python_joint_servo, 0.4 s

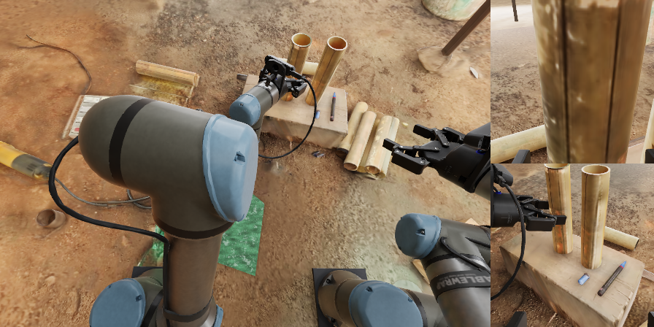R joints -102 -59 -146 -11 123 -22, 371 -345 374, 79 38 -48, 43 -90 0, 88. L joints -106 -127 -106 34 73 7, 677 -138 268, 79 -54 -30, -57 -82 -2, 84. Camera 91 17 818, 41 0 -91, 1 -100 0
right.servo_j([-1.785, -1.030, -2.556, -0.198, 2.141, -0.379])
right.gripper.move(0.088)
left.servo_j([-1.847, -2.214, -1.854, 0.585, 1.281, 0.119])
left.gripper.move(0.084)

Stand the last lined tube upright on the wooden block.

left.servo_j([-1.829, -2.165, -1.946, 0.620, 1.270, 0.115])
